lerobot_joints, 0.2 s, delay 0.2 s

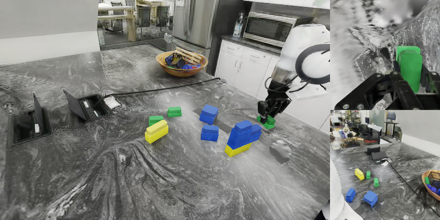R joints -15 -28 -8 -159 -2 130 17, 329 -128 71, -1 4 -100, 63 78 2, 31. Camera 375 574 499, 43 -70 -57, -84 -55 4
{"j1.pos": -14.8, "j2.pos": -28.0, "j3.pos": -7.8, "j4.pos": -158.5, "j5.pos": -2.4, "j6.pos": 129.9, "j7.pos": 17.4, "grip.pos": 35}

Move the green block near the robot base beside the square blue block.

{"j1.pos": -8.9, "j2.pos": -12.9, "j3.pos": -8.2, "j4.pos": -145.8, "j5.pos": -2.2, "j6.pos": 129.5, "j7.pos": 3.3, "grip.pos": 0}
